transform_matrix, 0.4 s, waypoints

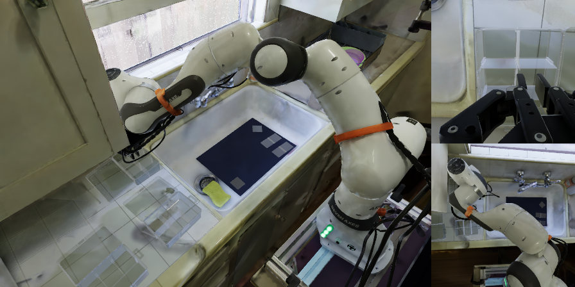R 650 341 104, 2 -1 -100, -8 100 -1, 18. Camera -49 565 868, 51 -46 -73, -67 -74 0
matrix: -0.997 -0.078 0.025 0.650 -0.078 0.997 -0.008 0.341 -0.024 -0.009 -1.000 0.104; gripper: 0.018

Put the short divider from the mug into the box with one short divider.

matrix: -0.995 -0.104 0.000 0.630 -0.104 0.995 0.001 0.333 0.000 0.001 -1.000 0.061
